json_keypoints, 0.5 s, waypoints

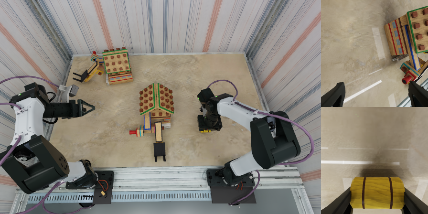R 222 -226 29, -2 0 -100, 2 -100 0, 47. L 258 303 183, 38 -63 -67, -21 -77 61, 69. Camera -113 -6 845, 49 0 -87, -2 -100 -1
{"right": {"points": [224.3, -225.1, 148.5, 221.9, -192.1, 28.4, 223.1, -259.3, 28.7]}, "left": {"points": [212.2, 378.8, 263.4, 249.0, 268.5, 209.8, 267.5, 337.1, 155.7]}}

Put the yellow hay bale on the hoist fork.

{"right": {"points": [223.7, -186.5, 208.5, 222.9, -174.1, 88.6, 223.2, -197.3, 88.4]}, "left": {"points": [212.5, 378.3, 263.4, 249.0, 267.8, 209.8, 267.5, 336.8, 155.4]}}
